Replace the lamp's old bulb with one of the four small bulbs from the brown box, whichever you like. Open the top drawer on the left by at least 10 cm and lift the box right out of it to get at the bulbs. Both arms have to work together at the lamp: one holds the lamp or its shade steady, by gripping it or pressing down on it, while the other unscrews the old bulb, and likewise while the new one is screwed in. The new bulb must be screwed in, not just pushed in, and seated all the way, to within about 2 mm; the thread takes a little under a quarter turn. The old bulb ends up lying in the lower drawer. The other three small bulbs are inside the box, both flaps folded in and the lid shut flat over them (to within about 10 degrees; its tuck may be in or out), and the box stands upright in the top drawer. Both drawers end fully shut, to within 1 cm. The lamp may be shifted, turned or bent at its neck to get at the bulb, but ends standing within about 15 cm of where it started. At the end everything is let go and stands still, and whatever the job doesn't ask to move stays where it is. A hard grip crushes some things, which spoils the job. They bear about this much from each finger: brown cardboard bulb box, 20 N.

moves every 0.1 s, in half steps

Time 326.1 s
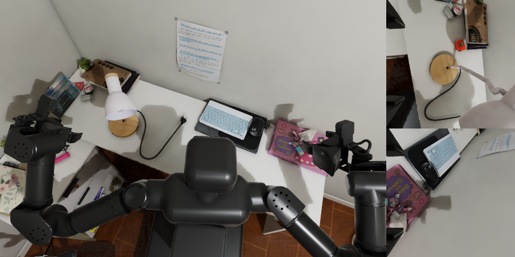C563 R619712348473559576593497536105e626707234 L379711353529581551586502448105e382707263

L503494505505506505500
L506486508510512509500
L515476516518524517500
L519468521525532523500e506504483
L524460527530538528500e507504481
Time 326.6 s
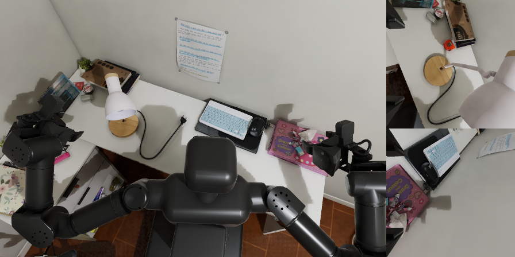C563 R619712348473559576593497536105e626707234 L382705357528577557572522435105e382708262

L522454526532540531500
L526454529532542531500
L527454532532542531500
L527454532532544531500
L529452534530544530500
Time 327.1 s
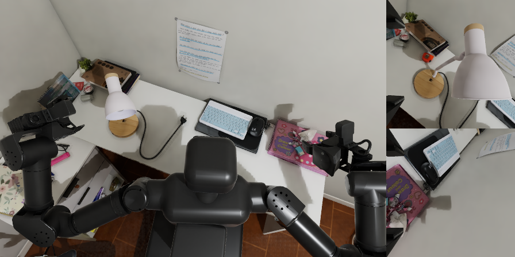C563 R619712348473559576593497536105e626707234 L389693364531568566532558425105e382710264

L529454534527544532494e491484527
L531454534527544532494e490478533
L529456532525544531493
L529458532525544531500
L527462532523544532500
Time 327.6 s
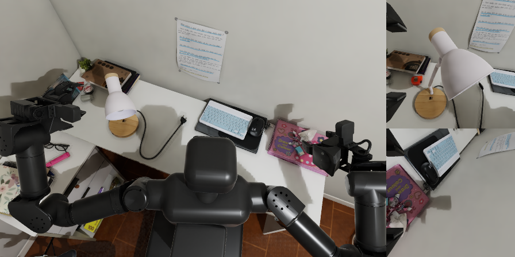C563 R619712348473559576593497536105e626707234 L398682373540563567483577438097e379705274

L525466531523544532500
L526470529525546531495
L524474529526546529495
L522480528524544529495
L522484528524544529500
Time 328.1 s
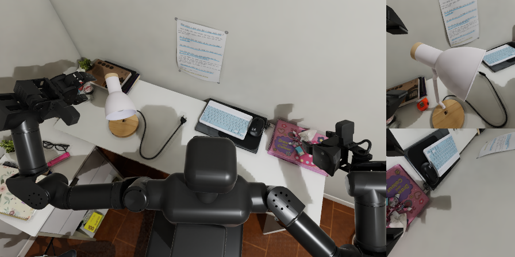C563 R619712348473559576593497536105e626707234 L406675379549561562441576473092e379697290

L520490526521538522500
L516496525518530517500
L512502517512520511500
L509504513506512508500
L509508513503508505500
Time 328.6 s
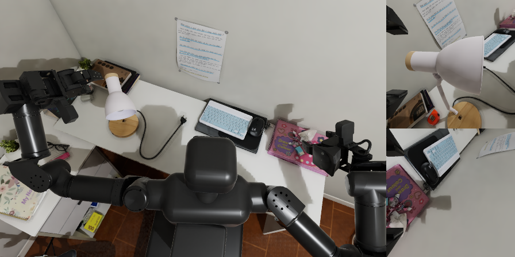C563 R619712348473559576593497536105e626707234 L410674384554560558428569496092e380692300

L511510515503506503500
L506508510
hold
hold
hold
L508510510500500500494
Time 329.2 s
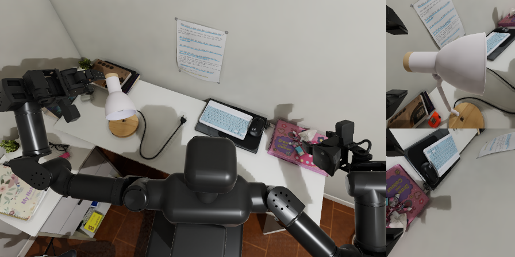C563 R619712348473559576593497536105e626707234 L411676386555560558427569498091e381692301

L518520519500500500494
L530534530498500500484
L538540536498500500487
L533536531498500501482
L525528523500500502488
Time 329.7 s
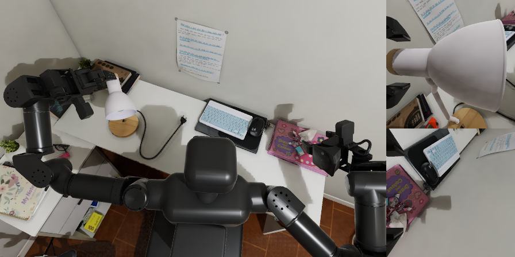C563 R619712348473559576593497536105e626707234 L418683393555560558427569498070e381692302

L512514511500500500493
L503506503
hold
hold
L500500500500500500465
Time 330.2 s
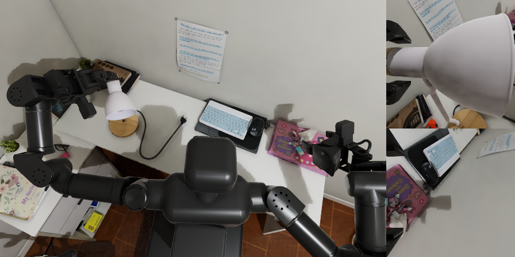C563 R619712348473559576593497536105e626707234 L419684394555560558427569498061e381692302

L500500500500500500465
L500500500500500500475
L500500500500500500482
L500500500500500500482
L500500500500500500482
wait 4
R484498504502496500500 L501496502500498500490
R467498510503494503500 L505492503500496500490
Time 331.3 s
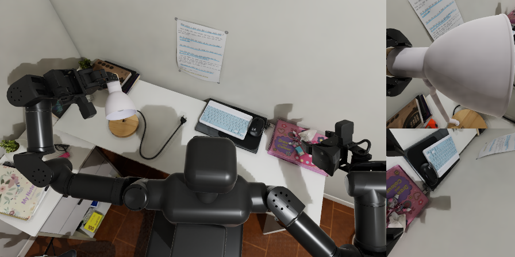C563 R618712348471559576593497537105e626707235 L420684394555560558427569497049e381693302

R435496519507486504500 L505492505
R414494524509482504500 L505492503500496500490
R389492530511478507500 L509492506500492500490
R376490535512474509500 L513490507502490500490
R368490535512472509494 L520490511502486499490
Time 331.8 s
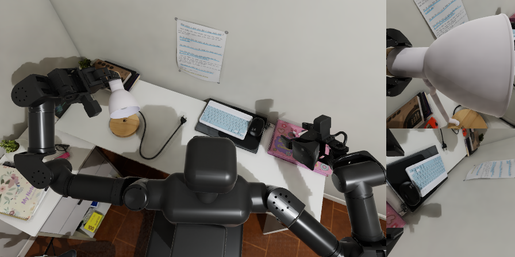C563 R593710356455549575585498552104e630708241 L421684396550561561427568491049e381693301

R368492535513474507494 L525488516502482499490
R366492533513476507489 L529488517502480499490
R365494530510476509492 L531488516504480499490
R365494530510478511490 L531488516504480499490
R365496530510478511493 L531488516504482499490
